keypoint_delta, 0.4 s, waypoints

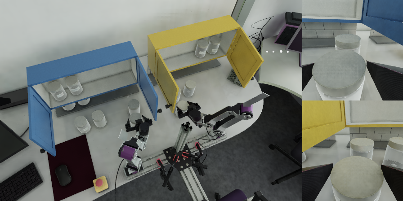R 230 1163 696, -43 31 85, 89 0 45, 87. L -91 1171 595, -27 33 91, 96 0 28, 87. Camera 1273, 1 85 53, 100 -1 0

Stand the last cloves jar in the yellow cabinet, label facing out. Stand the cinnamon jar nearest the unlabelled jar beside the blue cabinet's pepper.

R498505503538502518466500481 L499502504457501488536500510
